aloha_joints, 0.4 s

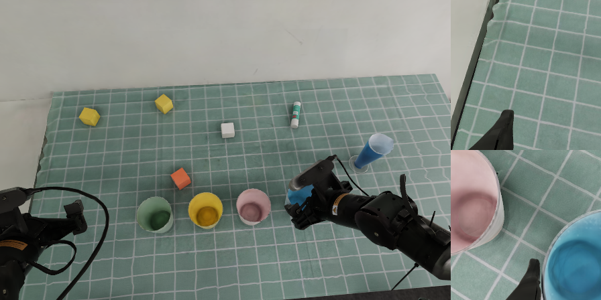R joints 29 75 -40 3 30 -4, 257 -146 82, 39 24 -89, 51 -86 -1, 73. L joints 14 49 -39 1 43 -1, 238 356 172, 63 15 -76, 23 -97 -1, 100. Camera 95 41 694, 43 -3 -90, -7 -100 0
[0.242, 0.859, -0.685, 0.016, 0.749, -0.023, 0.99, 0.515, 1.301, -0.690, 0.049, 0.532, -0.067, 0.73]

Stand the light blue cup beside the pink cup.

[0.242, 0.859, -0.685, 0.016, 0.749, -0.023, 1.00, 0.531, 1.300, -0.609, 0.020, 0.436, -0.026, 0.68]
